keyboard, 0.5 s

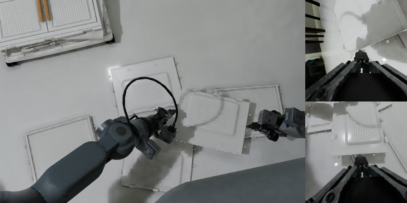R 315 1117 218, -53 84 13, 24 0 97, 0. L 74 1118 271, 57 69 45, -44 72 -54, 0. Camera 1182, 0 96 26, 100 0 0

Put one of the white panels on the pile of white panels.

R> a97 f5 s65 q3 L> a99 f6 s78 q3
